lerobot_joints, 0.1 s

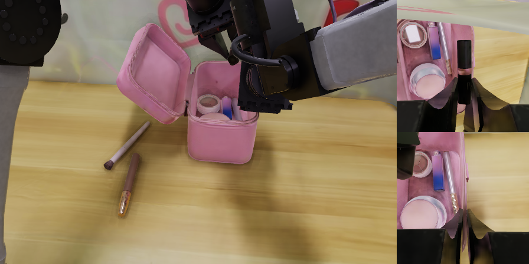R joints 31 92 50 2 26 20, 385 -78 106, 82 -3 -57, -4 -100 0, 5. L joints -24 120 111 -46 10 -34, 449 -27 167, 44 -39 -81, 1 -90 44, 17. Camera -92 -4 458, 74 4 -67, 7 -100 1
{"right_j1.pos": 30.8, "right_j2.pos": 91.7, "right_j3.pos": 50.2, "right_j4.pos": 1.9, "right_j5.pos": 26.4, "right_j6.pos": 20.0, "right_grip.pos": 5, "left_j1.pos": -24.2, "left_j2.pos": 120.2, "left_j3.pos": 110.7, "left_j4.pos": -45.9, "left_j5.pos": 10.5, "left_j6.pos": -34.1, "left_grip.pos": 19}

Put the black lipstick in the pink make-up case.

{"right_j1.pos": 30.8, "right_j2.pos": 91.7, "right_j3.pos": 50.2, "right_j4.pos": 1.9, "right_j5.pos": 26.4, "right_j6.pos": 20.0, "right_grip.pos": 0, "left_j1.pos": -24.3, "left_j2.pos": 120.1, "left_j3.pos": 110.5, "left_j4.pos": -45.7, "left_j5.pos": 9.6, "left_j6.pos": -33.9, "left_grip.pos": 0}
